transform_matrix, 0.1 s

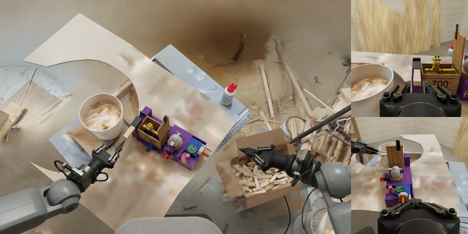R 393 -288 185, 48 69 -54, 82 -57 0, 0. L 463 145 120, 80 -49 -35, -53 -84 -2, 27. Camera 70 -43 1113, 44 -2 -90, -3 -100 1
right matrix: 0.312 0.819 0.481 0.393 0.446 -0.573 0.687 -0.288 0.839 0.000 -0.544 0.185; gripper: 0.000
left matrix: 0.280 -0.534 0.797 0.463 -0.204 -0.845 -0.495 0.145 0.938 -0.024 -0.346 0.120; gripper: 0.027

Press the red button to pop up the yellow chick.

right matrix: 0.310 0.820 0.481 0.393 0.445 -0.572 0.689 -0.288 0.840 0.001 -0.542 0.185
left matrix: 0.298 -0.559 0.774 0.448 -0.228 -0.829 -0.511 0.130 0.927 -0.024 -0.375 0.116; gripper: 0.000
